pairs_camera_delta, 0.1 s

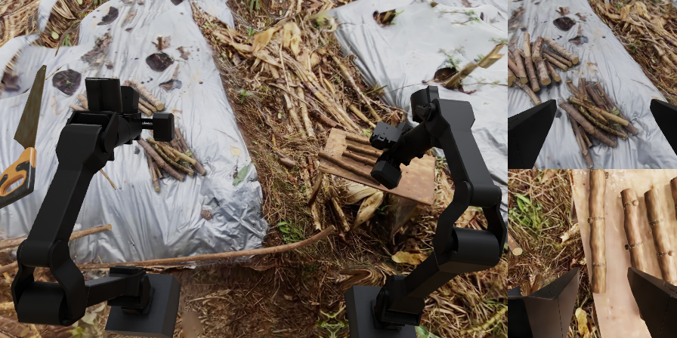R 326 -8 800, -27 38 88, 55 -69 47, 44. L -267 -117 742, 5 -30 95, 100 6 -3, 86. Camera 838, 0 -56 -83

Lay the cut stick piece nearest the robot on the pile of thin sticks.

R: position x=+0 y=+2 z=+3 rotation rx=-0.6 ry=-1.7 rz=-1.8 grip=+1
